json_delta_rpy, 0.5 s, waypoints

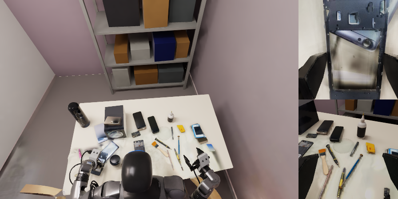R 169 -268 201, 88 40 -27, 41 -91 -3, 82. L 200 293 20, 31 -12 -94, -33 -94 1, 68. Camera -107 -44 1135, 57 -1 -82, -6 -100 -3

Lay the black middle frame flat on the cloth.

{"left": {"position": {"x": -4.4, "y": -3.0, "z": 16.4}, "rotation": {"roll": -0.7, "pitch": -0.3, "yaw": 0.1}, "grip": 0.33}}
